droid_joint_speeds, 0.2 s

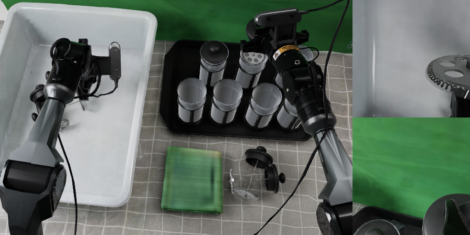R joints 14 118 -108 1 18 -1, 603 -129 263, 89 24 -40, 27 -96 1, 26. L joints -5 123 -115 8 65 76, 518 285 126, 34 11 -93, -93 -10 -35, 4. Camera 14 21 1014, 42 3 -91, 8 -100 0

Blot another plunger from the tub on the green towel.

[0.00, 0.02, 0.08, 0.01, -0.10, -0.01, 1.00, 0.00, 0.00, -0.01, 0.00, 0.02, -0.02, 1.00]
